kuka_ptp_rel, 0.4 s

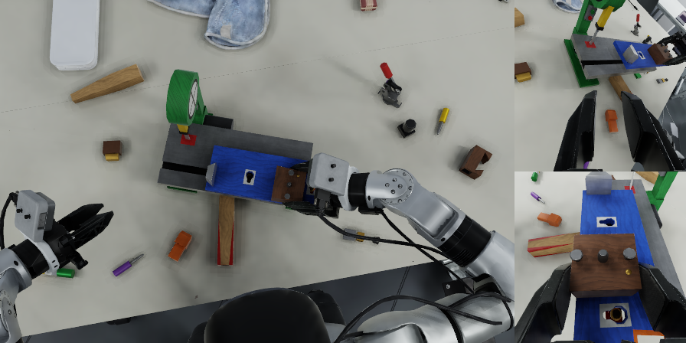R joints -24 -77 15 -28 60 27 33, 255 -88 110, 33 79 -51, 92 -40 -2, 51. L joints -13 74 26 -6 -64 60 -59, 266 202 160, 46 -78 -41, -66 -62 43, 21. Camera 81 8 926, 25 -5 -97, -21 -98 0

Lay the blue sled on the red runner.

R: PTP_REL {A1 0.14, A2 0.03, A3 -0.06, A4 0.02, A5 -0.07, A6 -0.05, A7 0.03}
R: GRIP(10.0)
L: GRIP(20.9)
